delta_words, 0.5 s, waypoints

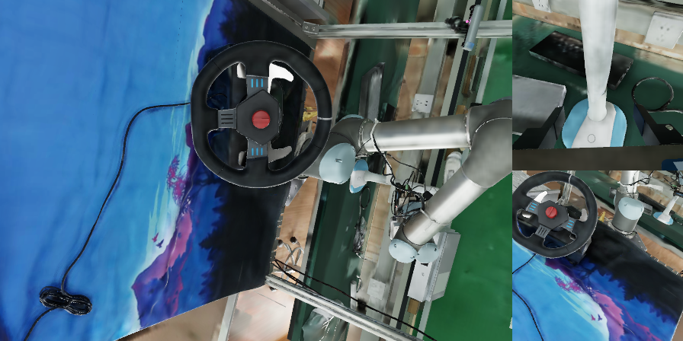R 1415 384 -562, 83 53 15, 17 1 -99, 74. Camera 577, 75 58 -33, 61 -79 0

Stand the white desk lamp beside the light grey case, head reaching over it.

done
